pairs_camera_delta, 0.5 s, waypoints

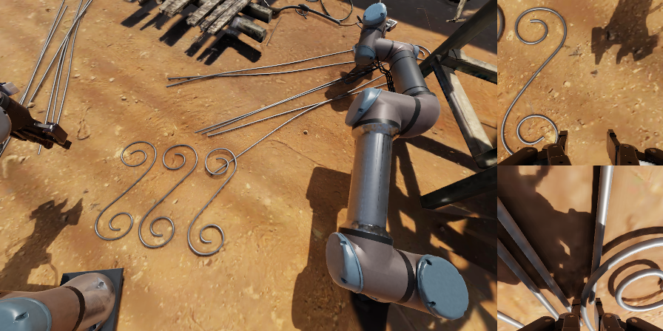R 652 -556 975, 57 7 82, -20 -95 22, 17. L -544 -61 541, -4 38 92, -100 -4 -3, 45. Camera 673, 4 -38 -92

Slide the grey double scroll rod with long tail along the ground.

R: position x=-2 y=-2 z=-7 rotation rx=+0.1 ry=+0.0 rz=+0.1 grip=-17 | L: position x=+0 y=+0 z=+0 grip=+1
